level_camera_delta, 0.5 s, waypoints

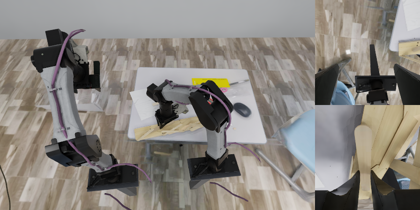R -2 828 386, 7 99 -12, 42 -14 -90, 16. L -288 546 414, -5 89 45, 100 1 8, 87. Camera 863, -2 85 52, 100 3 0

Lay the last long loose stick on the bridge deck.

R495499497500501501486 L500500500500500500501
